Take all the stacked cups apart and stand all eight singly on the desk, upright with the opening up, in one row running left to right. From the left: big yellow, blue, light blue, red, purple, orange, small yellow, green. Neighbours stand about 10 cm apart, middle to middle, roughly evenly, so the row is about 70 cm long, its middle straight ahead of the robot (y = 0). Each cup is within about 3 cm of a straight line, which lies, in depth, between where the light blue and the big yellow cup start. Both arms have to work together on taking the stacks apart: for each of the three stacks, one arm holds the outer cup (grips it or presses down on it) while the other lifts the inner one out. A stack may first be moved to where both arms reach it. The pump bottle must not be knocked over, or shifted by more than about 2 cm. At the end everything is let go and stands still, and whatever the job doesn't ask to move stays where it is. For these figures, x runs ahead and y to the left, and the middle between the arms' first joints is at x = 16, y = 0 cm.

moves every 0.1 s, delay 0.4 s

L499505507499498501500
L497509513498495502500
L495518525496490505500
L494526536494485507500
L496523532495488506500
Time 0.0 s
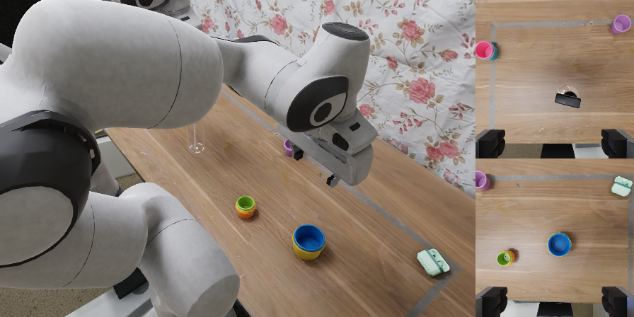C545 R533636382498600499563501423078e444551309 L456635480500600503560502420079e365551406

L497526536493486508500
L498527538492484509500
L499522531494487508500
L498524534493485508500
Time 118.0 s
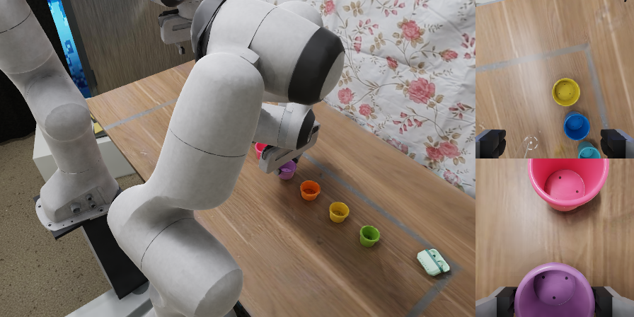C545 R531701445498600499576503565059e505565373 L463646519500600500591500541078e393544437

R501505503501502497500
R500504502
R500503502
R501502501
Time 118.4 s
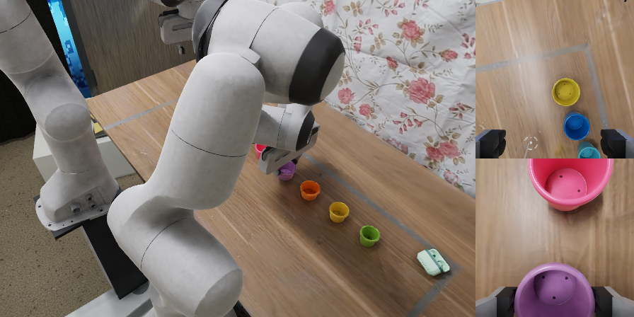C545 R531702445498600499576502564059e506565374 L463646519500600500591500541078e393544437

hold
hold
hold
hold
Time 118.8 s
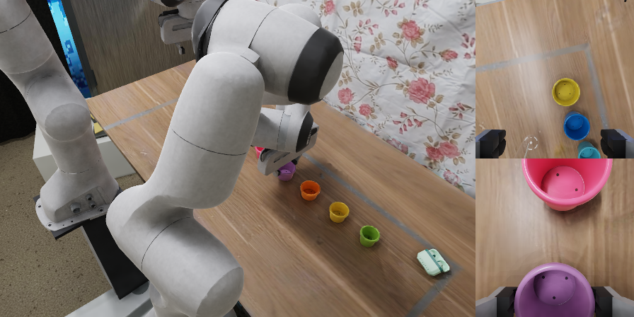C545 R531703446500600499577500563059e505566375 L463646519500600500591500541078e393544437

hold
R500499501500500500519
R500498501500500500519
R500498501500500500512
R500497501
R500492501
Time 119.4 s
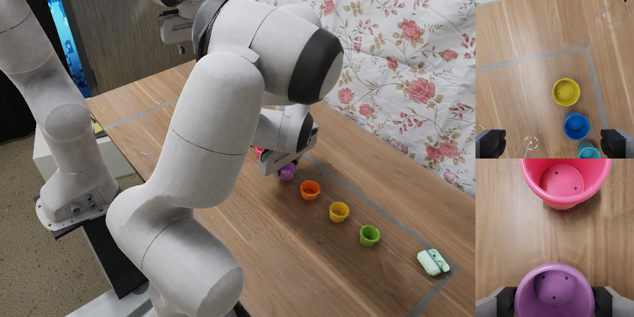C545 R531703445500600500578500563059e505566375 L463646519500600500591500541078e393544437

R500487500
R499476500
R499466499
R498453497
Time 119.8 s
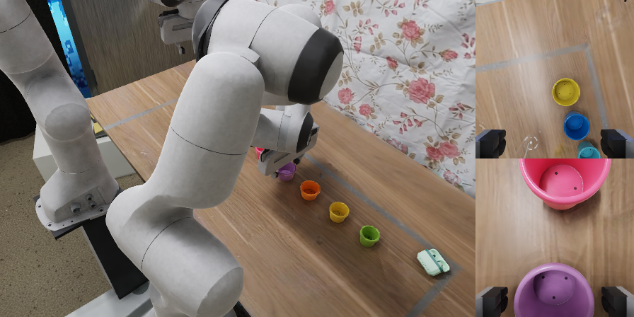C545 R531703446500600500578500563077e505566375 L463646519500600500591500541078e393544437

R498444494
R497445491
R496451489498498502500
R495467487498498503500
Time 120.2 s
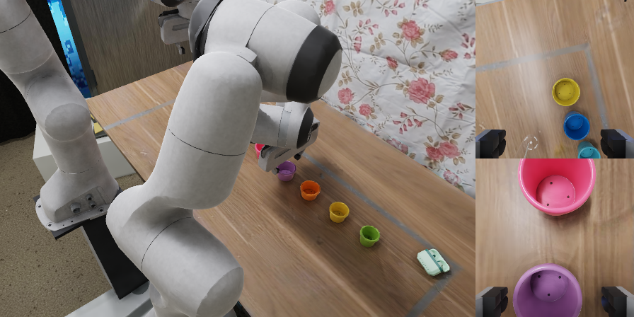C545 R532699447502600501578498563077e504564373 L463646519500600500591500541078e393544437

R494482487498498503500
R494492487498498503500
R494497488498498503500
R495498489499498503500
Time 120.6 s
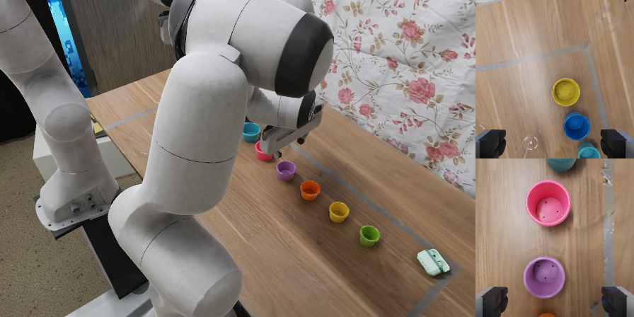C545 R532685449503600501578497562077e499558367 L463646519500600500591500541078e393544437

R495497490499498503500
R497496492499498502500
R498496494
R498496497
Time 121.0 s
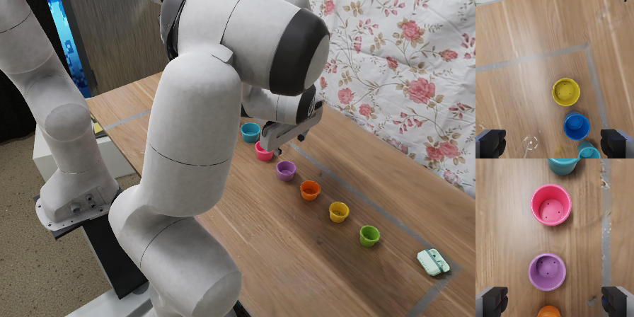C545 R532682448503600501578497562077e497556365 L463646519500600500591500541078e393544437

R499498499
hold
hold
hold
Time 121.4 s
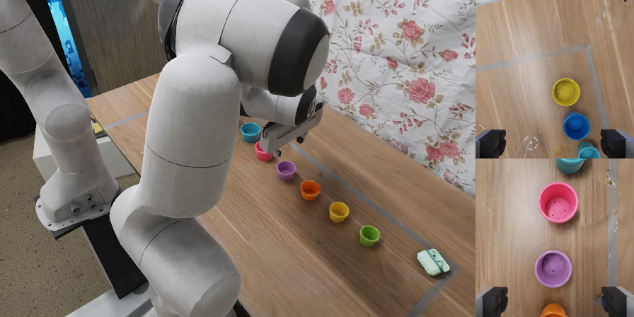C545 R531682446500600500577500563077e497555364 L463646519500600500591500541078e393544437

hold
hold
hold
hold
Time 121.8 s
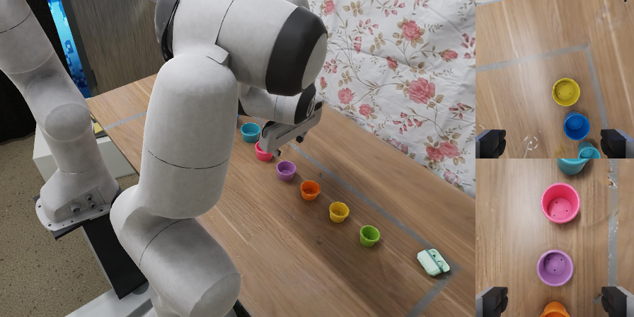C545 R531681445500600500577500564077e496555363 L463646519500600500591500541078e393544437

hold
hold
hold
hold
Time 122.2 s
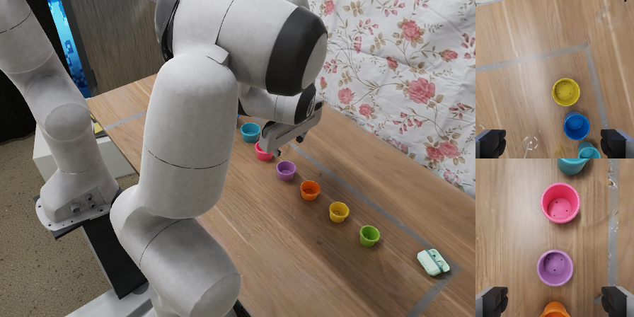C545 R531681445500600500577500564077e496555363 L463646519500600500591500541078e393544437

hold
hold
hold
hold
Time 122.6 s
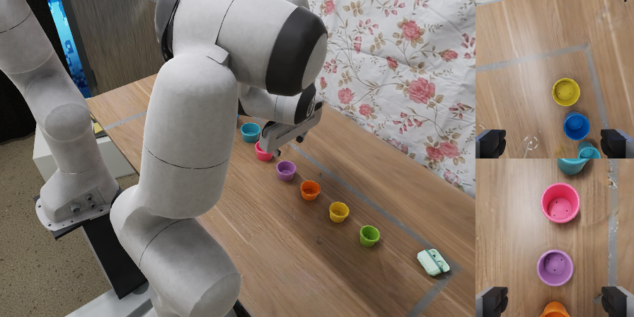C545 R531681445500600500577500564077e496555363 L463646519500600500591500541078e393544437

hold
hold
hold
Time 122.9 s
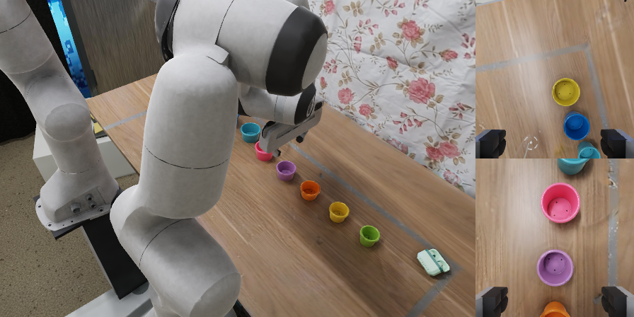C545 R531681445500600500577500564077e496555363 L463646519500600500591500541078e393544437

R500500502
done
